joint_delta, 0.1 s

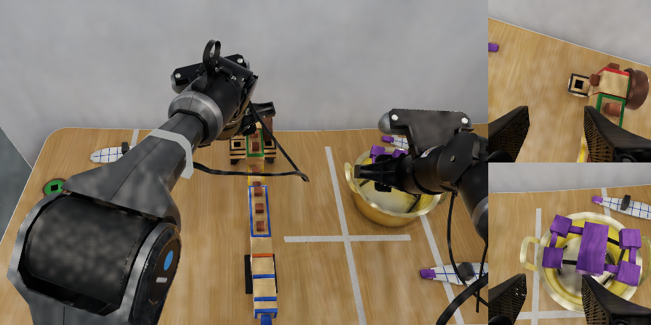R joints -16 73 -46 13 37 -20, 308 -201 156, 56 2 -83, -2 -100 -4, 50. L joints -19 89 -72 16 48 -41, 391 83 165, 47 5 -88, 26 -96 9, 49. Camera -51 43 661, 60 0 -80, 0 -100 0

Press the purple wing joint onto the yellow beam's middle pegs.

R501524511379399679501 L650480508389508558501
